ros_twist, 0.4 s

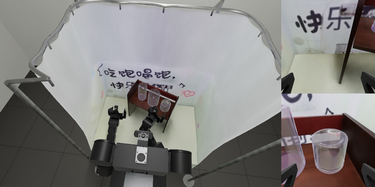R 437 -119 356, 82 -54 -18, -55 -84 0, 94. L 441 222 307, 94 -2 -34, -3 -100 -2, 99. Camera -187 0 1461, 57 4 -82, 10 -99 2

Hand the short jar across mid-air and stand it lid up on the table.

right_twist: {linear: {x: 0.018, y: -0.014, z: -0.004}, angular: {x: 0.01, y: 0.01, z: -0.01}}
right_gripper: {position: 0.094}
left_twist: {linear: {x: 0.000, y: 0.000, z: 0.000}, angular: {x: 0.00, y: 0.00, z: 0.00}}
left_gripper: {position: 0.099}
